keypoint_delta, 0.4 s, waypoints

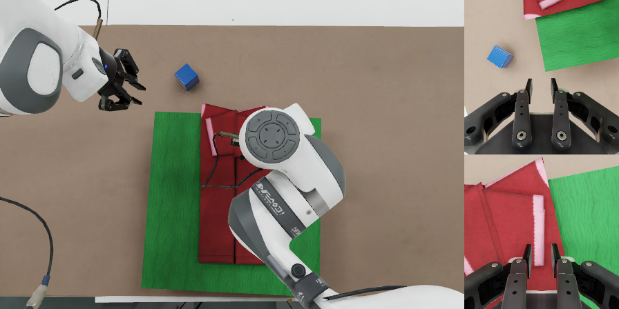R 60 712 109, 4 99 14, 97 0 -23, 26. L -227 667 224, 30 95 -7, -24 0 -97, 32. Camera 863, -1 99 12, 100 1 0

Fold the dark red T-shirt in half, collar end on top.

R547466527466497479472500533 L500500500499500496501500504
